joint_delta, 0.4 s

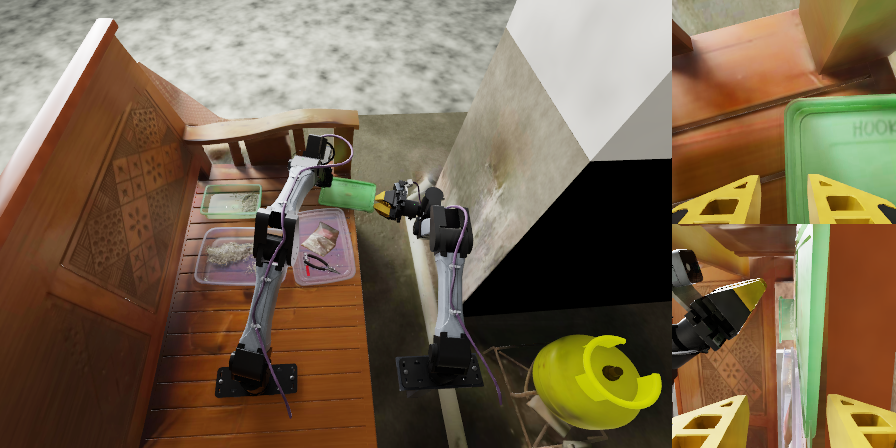R joints -7 162 95 68 -81 91, 538 -134 16, 28 96 1, 1 0 -100, 36. L joints -16 152 139 -42 -1 -1, 615 55 60, 55 -14 -82, -25 -97 0, 19. Camera -155 45 971, 54 -3 -84, -5 -100 0

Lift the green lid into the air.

R515513505485516495496 L493522518488489486501
